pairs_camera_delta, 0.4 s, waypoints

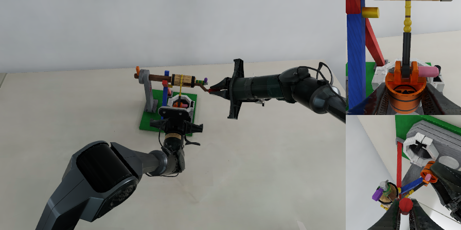R 125 -71 679, -66 -2 75, -13 99 -9, 11. L 18 -12 769, 11 -62 78, 99 12 -5, 36. Camera 714, 0 -56 -83

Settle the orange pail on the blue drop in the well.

R: position x=-1 y=+19 z=+18 rotation rx=+0.9 ry=-0.1 rz=+0.2 grip=-11 | L: position x=-1 y=+18 z=-11 rotation rx=+0.5 ry=+1.0 rz=-0.2 grip=-12
